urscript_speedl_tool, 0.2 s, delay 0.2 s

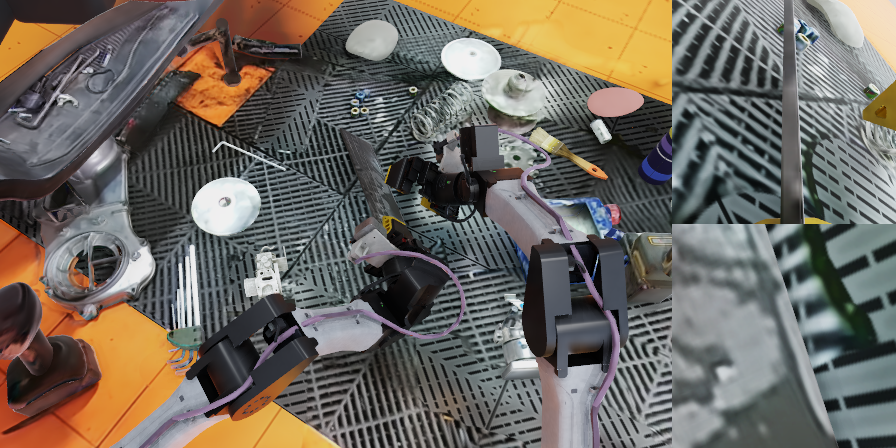R 139 802 550, -59 69 43, 75 66 -4, 94. L 89 796 475, -18 11 98, 71 -67 21, 4. Camera 854, 0 86 51, 100 0 0

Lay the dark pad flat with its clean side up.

speedl(in_tool([0.039, 0.007, -0.119, -0.27, 0.06, -0.16]), a=5) # right
rq_move(0) # right
speedl(in_tool([0.082, 0.059, 0.000, -0.05, 0.07, 0.43]), a=5) # left
rq_move(255) # left
